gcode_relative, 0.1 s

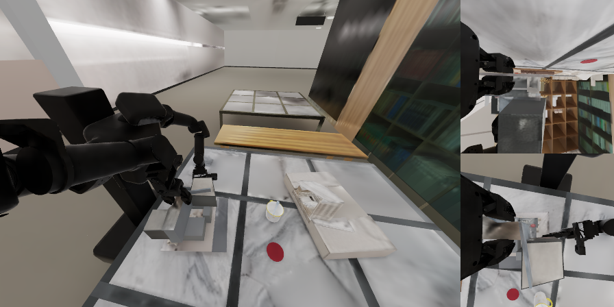R 236 -132 287, -1 17 -98, 99 13 2, 45. L 260 -8 120, 32 -95 -7, 0 -8 100, 7. Camera 524 -476 856, -13 80 -59, 99 17 1

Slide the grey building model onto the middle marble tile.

T1 G91 G1 X1.1 Y0.5 Z0.8 A0.0 B-0.3 C0.1 S0.0
T2 G91 G1 X0.4 Y0.4 Z-1.2 A0.2 B0.1 C0.1 S0.0
